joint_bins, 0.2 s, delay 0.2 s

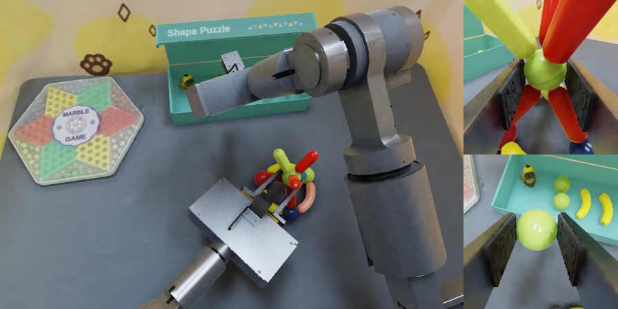R joints 144 -104 -104 -66 9 87 -1, 629 -24 157, 48 30 -83, 42 -91 -8, 33. L joints 81 116 -53 -56 75 2 -60, 490 -141 86, 73 -66 -19, -67 -74 -1, 33. Camera 285 -43 647, 41 1 -91, 1 -100 -1

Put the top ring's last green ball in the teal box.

134 122 120 164 118 93 147 0 128 128 128 128 128 128 128 71
